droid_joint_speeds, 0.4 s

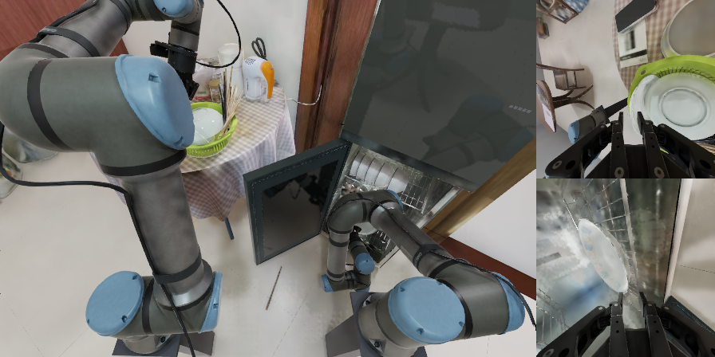R joints -82 -207 -86 79 81 127, 512 -412 62, 81 -5 -58, -47 54 -70, 32. L joints -85 -111 -68 -118 107 -58, 522 296 819, -43 26 -87, 73 -46 -50, 30. Camera -111 -2 1273, 63 2 -78, 2 -100 0

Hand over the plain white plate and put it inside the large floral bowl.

[0.02, 0.00, -0.02, 0.02, -0.02, 0.01, 0.64, 0.00, 0.00, 0.00, 0.00, 0.00, 0.00, 0.66]
